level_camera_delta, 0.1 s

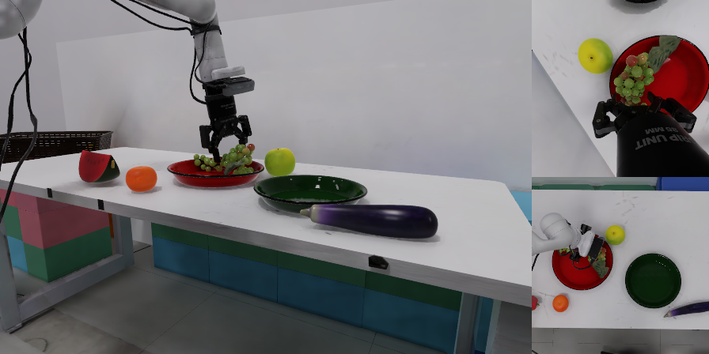R -94 154 929, 15 98 9, -74 18 -65, 83. Camera 203, 0 22 98, 100 0 0

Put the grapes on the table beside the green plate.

R500506500500500500501
